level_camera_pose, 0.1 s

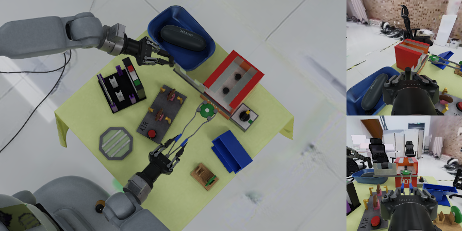R 25 1320 212, 63 29 73, 76 1 -65, 35. L -7 1268 469, 84 53 -10, -12 0 -99, 19. Camera 1448, 0 98 22, 100 0 0
R506830303563529573576501435035 L498817367584553490488500401019

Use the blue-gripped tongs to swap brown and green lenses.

R507830303563528573576501435026 L498817367584553490488500401013
